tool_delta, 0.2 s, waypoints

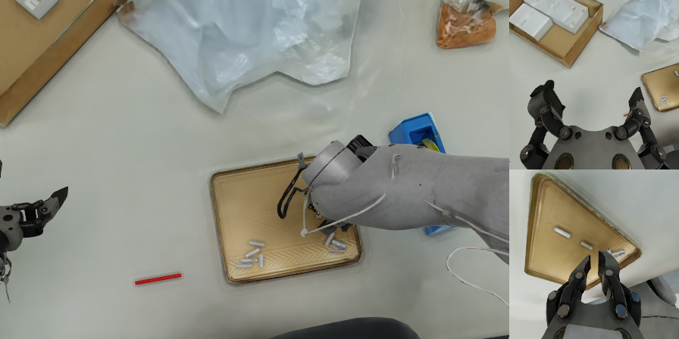R 123 1154 206, 0 100 0, 72 0 -69, 13. L -336 939 214, 9 59 80, 99 1 -12, 121. Camera 1201, 0 97 24, 100 0 0

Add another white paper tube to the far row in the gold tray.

R494513499500500518499
